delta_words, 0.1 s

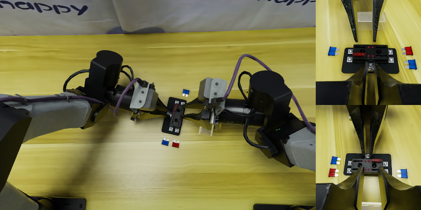R 58 554 116, -94 31 17, 19 5 98, 24. L 10 582 119, 95 22 -22, -22 -1 -97, 10. Camera 605, -2 97 23, 100 2 0

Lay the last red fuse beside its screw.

R left 10 up 17 away 11 tipaway 4 cw 2 tipleft 5 close 1 L left 5 down 12 tipnear 2 ccw 2 tipleft 3 close 10
